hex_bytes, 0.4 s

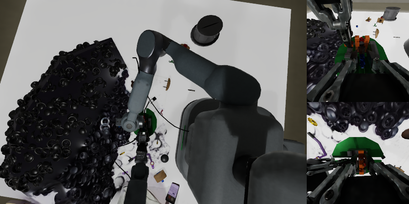R -100 1000 -14, 2 100 0, 0 0 100, 22. L -63 1014 -39, 3 50 86, 100 -1 -3, 26. Camera 1187, 0 99 12, 100 0 0

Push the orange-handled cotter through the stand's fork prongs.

800800800800800800C967F97FF82E7F7800808FFF
